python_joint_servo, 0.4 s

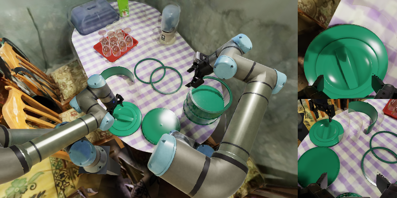R joints 61 -112 107 -74 -63 66, 369 -214 337, 7 49 -87, 99 -14 0, 88. L joints 50 -113 144 -125 -102 -280, 269 174 102, -8 -20 -98, 87 -49 3, 87. Camera -140 -28 1071, 46 1 -89, 3 -100 0
right.servo_j([1.059, -1.954, 1.876, -1.290, -1.102, 1.156])
right.gripper.move(0.088)
left.servo_j([0.877, -1.973, 2.511, -2.180, -1.786, -4.893])
left.gripper.move(0.087)

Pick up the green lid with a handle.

left.servo_j([0.965, -1.992, 2.541, -2.233, -1.820, -5.135])
